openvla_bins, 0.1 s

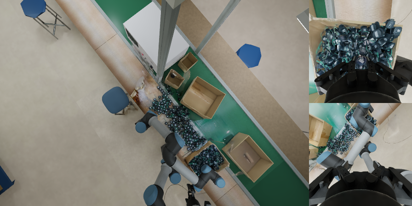R 216 582 800, 0 6 100, -11 99 -6, 85. L 559 681 1292, 6 9 99, -80 60 0, 33. Camera 1510, 0 -5 -100

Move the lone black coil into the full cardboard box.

128 128 128 128 128 128 255 128 128 129 128 128 128 0
